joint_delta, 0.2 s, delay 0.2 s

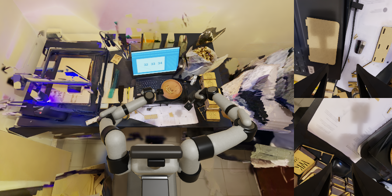R joints -68 65 -77 -92 -20 -23 -59, 422 -280 145, 3 1 -100, 70 72 2, 31. L joints -39 20 -58 -103 -46 73 -86, 467 39 104, 7 -3 -100, -98 -21 -6, 45. Camera -106 21 1218, 47 2 -88, 3 -100 -1

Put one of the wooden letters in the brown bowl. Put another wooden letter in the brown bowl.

R500500500500500500500501 L560658510374511563503502
